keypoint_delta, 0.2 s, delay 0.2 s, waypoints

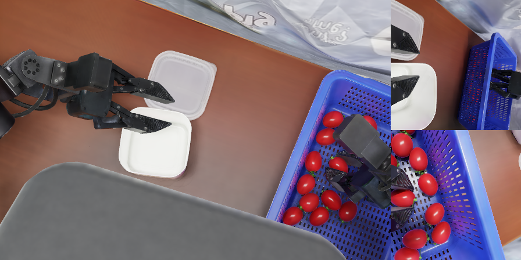R 251 1054 112, -26 94 22, 66 0 75, 26. L -54 992 197, 80 59 -12, -14 -2 -99, 34. Camera 1081, 0 99 16, 100 0 0

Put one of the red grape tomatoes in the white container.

R494471499507499510493499493 L500500501505500533496498465
